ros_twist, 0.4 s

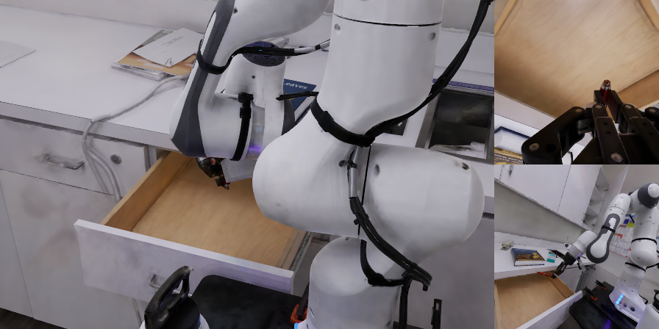R 351 312 33, 28 31 -91, -68 73 4, 14. Camera -622 -76 736, 79 28 -54, 33 -94 0

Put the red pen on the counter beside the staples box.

twist: {linear: {x: 0.039, y: -0.028, z: 0.042}, angular: {x: 0.03, y: -0.07, z: 0.02}}
gripper: {position: 0.000}
